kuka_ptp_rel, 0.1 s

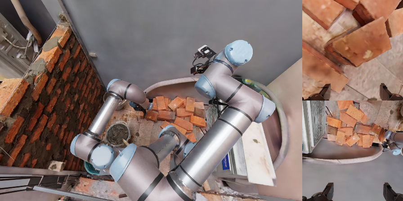R joints 45 -127 110 -94 -70 -41, 372 -292 1044, 50 -1 -87, -1 100 -1, 88. L joints 66 -4 77 -147 -103 -140, 548 73 159, -33 -9 -94, -83 -45 34, 88. Camera -108 -19 1615, 49 0 -87, -2 -100 -1

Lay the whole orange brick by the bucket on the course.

R: GRIP(87.6)
L: PTP_REL {A1 -0.17, A2 0.02, A3 0.14, A4 -0.50, A5 0.44, A6 0.69}
